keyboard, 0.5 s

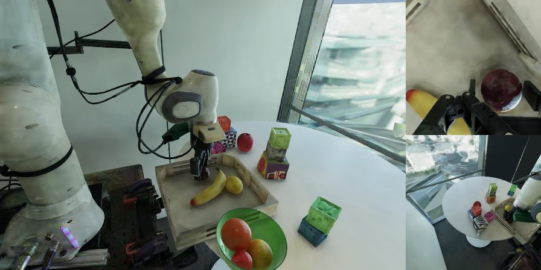R 7 454 549, 0 100 0, 33 0 94, 65. Camera 488, 1 48 88, 100 -3 0

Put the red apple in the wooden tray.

> d46 r52 w43 q6
